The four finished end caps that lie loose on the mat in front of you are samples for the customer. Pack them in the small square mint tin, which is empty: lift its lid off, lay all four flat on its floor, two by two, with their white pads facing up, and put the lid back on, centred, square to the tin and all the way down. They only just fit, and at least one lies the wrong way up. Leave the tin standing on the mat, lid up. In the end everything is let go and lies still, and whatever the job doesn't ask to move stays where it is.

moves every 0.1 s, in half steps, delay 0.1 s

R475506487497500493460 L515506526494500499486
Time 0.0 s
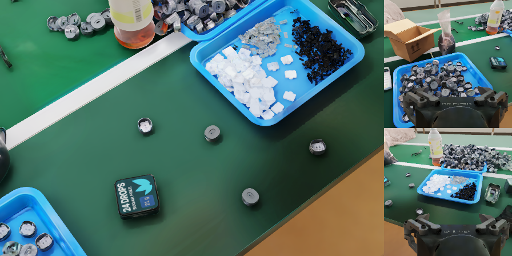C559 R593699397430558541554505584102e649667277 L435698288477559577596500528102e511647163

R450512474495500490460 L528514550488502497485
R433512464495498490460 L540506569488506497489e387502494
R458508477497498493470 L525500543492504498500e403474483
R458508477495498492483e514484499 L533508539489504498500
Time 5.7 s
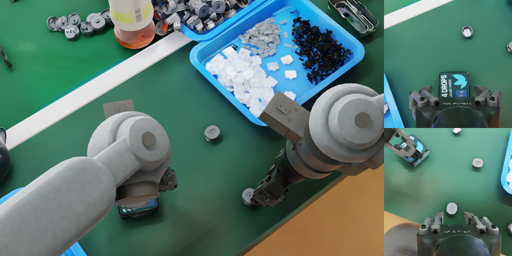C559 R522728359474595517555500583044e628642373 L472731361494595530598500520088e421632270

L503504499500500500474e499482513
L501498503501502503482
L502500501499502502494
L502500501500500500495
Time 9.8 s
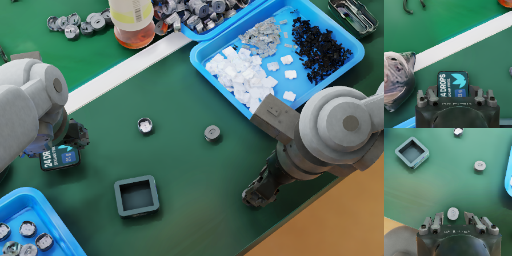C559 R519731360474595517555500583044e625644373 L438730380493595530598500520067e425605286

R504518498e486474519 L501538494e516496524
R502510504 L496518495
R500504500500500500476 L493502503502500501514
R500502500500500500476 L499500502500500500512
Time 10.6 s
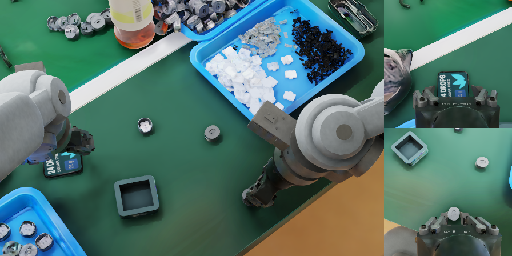C559 R519734360474595517555500583026e623641375 L438736380493595530598500520078e427605289

R500500500500500500504
R500484500 L501482498
R500468500 L501464498
R490452501490500513500e526452507 L508446498512510496465e484454469
R483448501478502524500e555438498 L519440495525518490465e468452441
R491448511477506526500 L521444480526520488474
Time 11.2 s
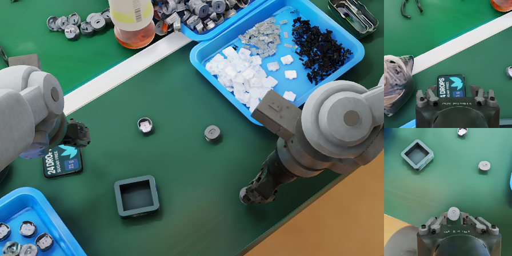C559 R517728359468594511555509583026e626637376 L439728381497593537599497515060e425600284

R490448508476506528500 L530444481526522485491
R489446507476506528500 L533442485526522485500
R489448510477508526500 L528442484527522486500
R489452507477506526500 L531444484527522486500
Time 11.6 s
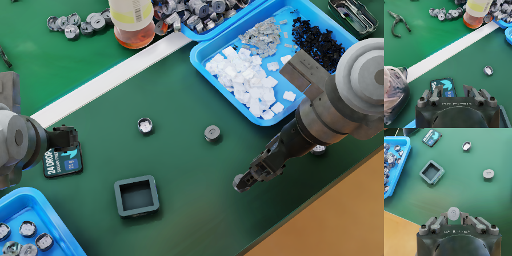C559 R514717359450586495553536577026e639628371 L443716378513583554599486498043e418595268

R489454507476506528500 L529444483527520486500e477514423
R488456509475508525500 L532446482527520486500e482520426
R487458511475508525500e523480486 L537448482528520484500
R481456507474506527500 L539452482527522486500
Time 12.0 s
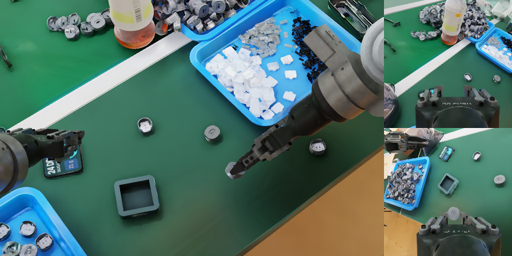C559 R510706358433572482546559566026e646623366 L449704375530568567595479479043e413597253

R485460509475506525500 L536452480527520486500
R480460509475506525500 L536454480527520486500
R479462508475506525500 L537456478527520486500
R474462508474506527500 L537456478529520487500e497532467
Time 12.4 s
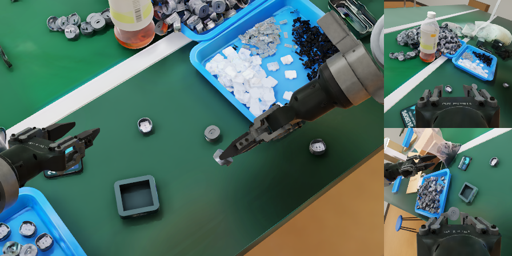C559 R505696359420553472534579551026e648622365 L457693371547549573588476459043e412600244

R474462505474506527500 L534458479528520489500e497534470
R474466505475506525500 L535460477526520488500
R472464504474506527500 L537456478527520486500
R470464503474506527500 L535460477527520486500
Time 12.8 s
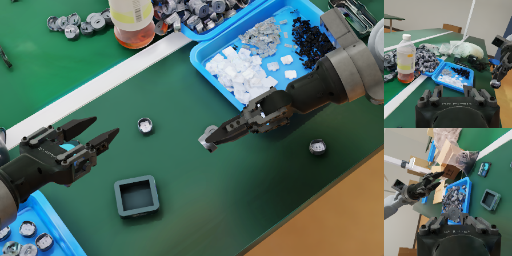C559 R499687360410530468518592534026e646625366 L466684366563529572578479441043e412606240

R470466503475506525500 L534462479528518489500
R467466503474506527500 L536462480528518489500
R467466503474504527500 L540460477527522486500
R468468502474504527500 L539460479527522486500e503548507
